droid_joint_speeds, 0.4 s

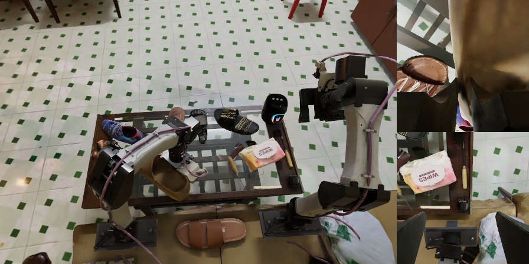R joints -11 85 109 -87 -4 -10, 269 -356 308, 46 -1 -89, -1 -100 1, 87. L joints -43 102 80 -77 2 95, 231 137 98, -15 8 -99, -67 73 16, 13. Camera -134 48 964, 50 -3 -87, -7 -100 -1

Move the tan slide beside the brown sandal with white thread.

[0.00, 0.00, 0.00, 0.00, 0.00, 0.00, 0.00, 0.00, 0.00, -0.01, 0.00, 0.01, 0.01, 1.00]
